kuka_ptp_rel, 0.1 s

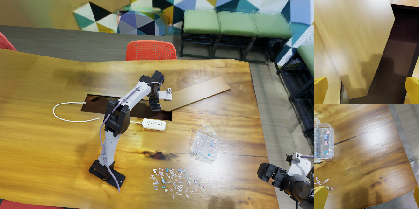R joints -13 78 99 -85 -6 -11, 276 -354 311, 46 1 -89, 0 -100 -1, 94. L joints -5 129 115 -63 6 56, 493 253 93, 22 -12 -97, -87 -48 -14, 86. Camera -1 6 968, 46 23 -86, 45 -89 0

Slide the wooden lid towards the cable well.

R: GRIP(94.0)
L: PTP_REL {A1 1.19, A2 0.78, A3 1.07, A4 -0.47, A5 0.30, A6 0.65}
L: GRIP(90.5)
